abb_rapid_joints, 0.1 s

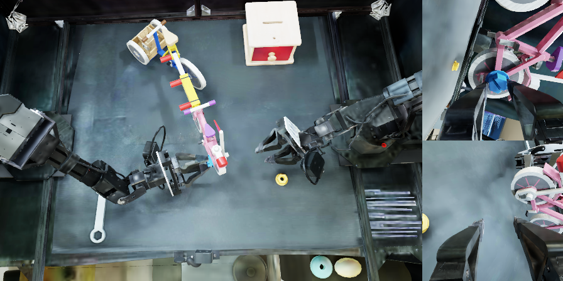R joints 10 -23 72 -16 -17 -44, -74 -163 96, -25 80 -55, 40 60 69, 39. L joints -30 29 38 -54 -74 -92, -91 -12 102, 35 -94 -4, 37 10 92, 24. Camera -290 -27 914, 30 0 -95, -3 -100 -1
T_ROB_R: MoveAbsJ [10.3,-22.9,72.0,-16.5,-17.0,-43.6], vmax, fine, tool0;
T_ROB_R: g_MoveTo 39.1;
T_ROB_L: MoveAbsJ [-30.3,28.6,37.5,-54.4,-73.9,-92.3], vmax, fine, tool0;
T_ROB_L: g_MoveTo 23.7;

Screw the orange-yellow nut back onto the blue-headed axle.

T_ROB_R: MoveAbsJ [17.4,-26.5,68.5,-19.5,-0.1,-42.0], vmax, fine, tool0;
T_ROB_R: g_MoveTo 39.5;
T_ROB_L: g_MoveTo 0.0;
